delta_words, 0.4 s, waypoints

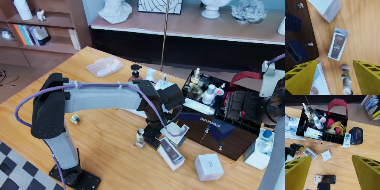R 286 350 272, 25 79 56, 94 -6 -33, 93. L 84 579 339, 31 95 -3, -63 18 -76, 82. Camera 705, 0 72 69, 100 0 0

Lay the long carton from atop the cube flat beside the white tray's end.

R right 17 up 35 near 1 tipaway 6 cw 4 tipright 3 open 1 L right 33 down 46 near 16 cw 17 tipleft 2 close 1
